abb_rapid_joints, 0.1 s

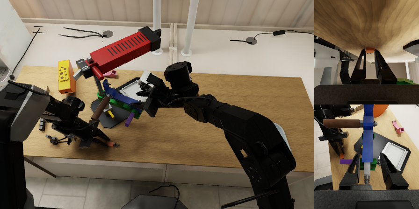R joints 36 138 -96 -4 34 -20, 413 88 200, 23 85 -47, 96 -28 -3, 37. L joints -4 134 -60 20 -39 -87, 314 201 51, -8 -61 -79, 99 -13 0, 16. Camera 40 -6 774, 53 4 -85, 7 -100 0
T_ROB_R: MoveAbsJ [35.7,137.8,-95.8,-4.0,34.4,-19.8], vmax, fine, tool0;
T_ROB_R: g_MoveTo 37.1;
T_ROB_L: MoveAbsJ [-4.4,134.4,-59.9,20.2,-38.9,-86.6], vmax, fine, tool0;
T_ROB_L: g_MoveTo 15.9;

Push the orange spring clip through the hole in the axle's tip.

T_ROB_R: MoveAbsJ [35.0,135.3,-91.0,-7.1,37.1,-16.6], vmax, fine, tool0;
T_ROB_R: g_MoveTo 24.6;
T_ROB_L: MoveAbsJ [-3.5,130.8,-62.4,24.9,-38.3,-86.3], vmax, fine, tool0;
T_ROB_L: g_MoveTo 0.0;
